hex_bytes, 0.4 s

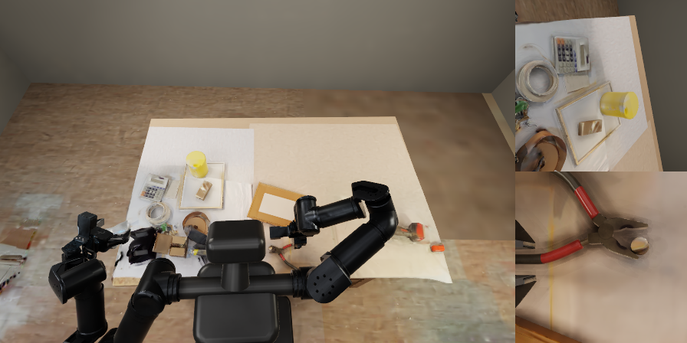R 191 1277 383, 0 100 0, -5 0 100, 25. L -494 1031 374, 28 60 75, 94 0 -35, 107. Camera 1308, 1 86 51, 100 -2 0

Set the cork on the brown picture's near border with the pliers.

8287D48147FA7FD86C953800800800800800800000
